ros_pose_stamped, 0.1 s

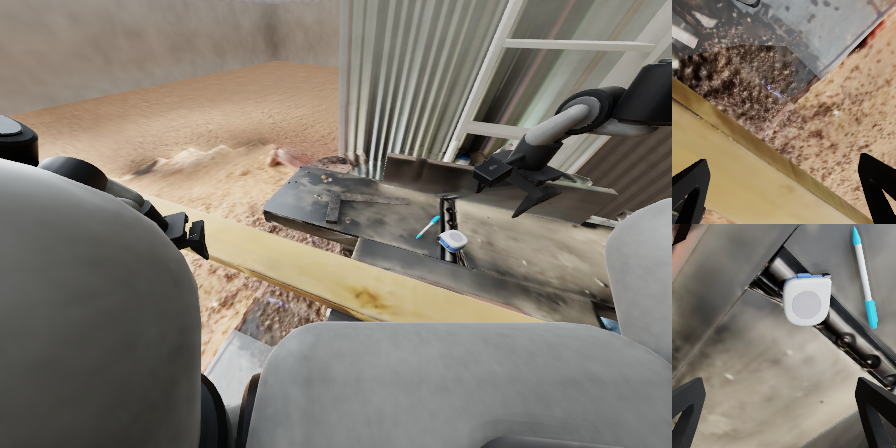R 410 -297 194, -1 0 -100, 93 37 -1, 89. L 280 369 144, -1 0 -100, -41 91 0, 89. Base. Camera 65 61 476, 69 0 -72, 0 -100 0
right_pose: {position: {x: 0.4101, y: -0.2973, z: 0.1937}, orientation: {x: -0.561, y: -0.828, z: 0.002, w: 0.002}}
right_gripper: {position: 0.0893}
left_pose: {position: {x: 0.2800, y: 0.3688, z: 0.1439}, orientation: {x: 0.211, y: -0.977, z: -0.001, w: 0.003}}
left_gripper: {position: 0.0892}
base: {forward: 0.0000, left: 0.0000, turn_left: 0.000}

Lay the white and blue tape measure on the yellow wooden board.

right_pose: {position: {x: 0.4101, y: -0.2973, z: 0.1936}, orientation: {x: -0.561, y: -0.828, z: 0.002, w: 0.002}}
left_pose: {position: {x: 0.2800, y: 0.3689, z: 0.1439}, orientation: {x: 0.211, y: -0.978, z: -0.002, w: 0.004}}
base: {forward: 0.0096, left: -0.0020, turn_left: 0.009}
